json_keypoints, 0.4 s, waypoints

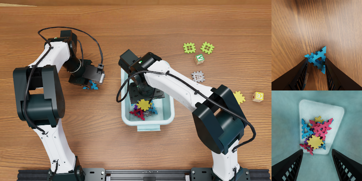R 282 2 79, -2 -4 -100, 19 -98 3, 70. L 370 227 26, -7 -29 -96, -97 25 0, 41. Camera 13 33 896, 34 1 -94, 0 -100 -1
{"right": {"points": [285.0, 6.5, 199.3, 273.9, 46.0, 77.9, 290.7, -42.1, 80.9]}, "left": {"points": [379.1, 260.9, 140.4, 340.8, 234.5, 25.6, 399.9, 219.0, 25.8]}}

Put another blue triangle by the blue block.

{"right": {"points": [280.9, 6.0, 188.0, 267.1, 46.1, 66.9, 283.4, -43.1, 69.5]}, "left": {"points": [378.0, 260.4, 136.4, 341.7, 232.3, 22.2, 394.8, 218.4, 22.0]}}
